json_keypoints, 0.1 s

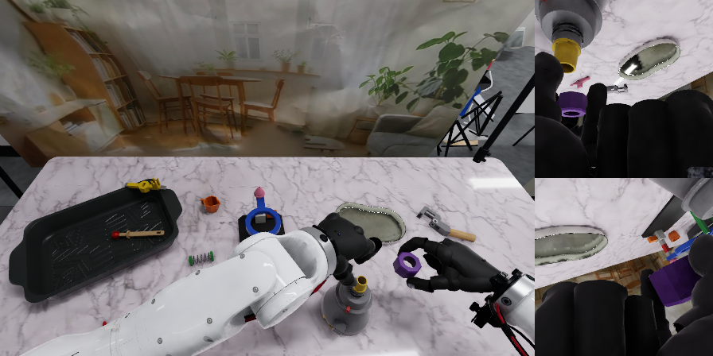R 359 -299 156, -1 87 -50, -100 1 4, 39, tips -23 -122 188, -8 -178 199, -24 -135 99, -2 -129 88, 10 -129 84. L 339 -174 192, -25 -42 -87, 88 -47 -3, 34, tips -18 134 199, -4 172 191, -23 135 90, -9 132 79, 7 126 76. Camera 96 -11 705, 68 0 -73, 0 -100 1
{"right": {"points": [360.1, -402.7, 216.0, 388.9, -299.2, 154.8, 329.6, -298.5, 156.9], "thumb": [-23.4, -122.3, 188.5], "index": [-8.1, -178.0, 199.1], "middle": [-23.8, -134.8, 98.7], "ring": [-2.5, -129.2, 88.3], "little": [10.4, -128.7, 84.2]}, "left": {"points": [369.1, -123.0, 296.6, 362.4, -186.4, 191.5, 315.2, -161.0, 192.9], "thumb": [-18.2, 133.6, 199.3], "index": [-4.5, 172.0, 191.2], "middle": [-22.6, 134.6, 89.7], "ring": [-9.5, 132.1, 79.2], "little": [6.8, 125.9, 75.8]}}

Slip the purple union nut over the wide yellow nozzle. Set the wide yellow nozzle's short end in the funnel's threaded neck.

{"right": {"points": [360.0, -402.9, 215.9, 381.4, -299.3, 154.9, 337.1, -298.7, 156.5], "thumb": [-23.9, -122.3, 188.5], "index": [-8.2, -178.2, 199.2]}, "left": {"points": [371.4, -122.2, 306.7, 367.6, -187.3, 201.8, 316.0, -159.6, 202.8], "thumb": [-17.9, 133.9, 199.2], "index": [-4.3, 171.7, 191.0]}}
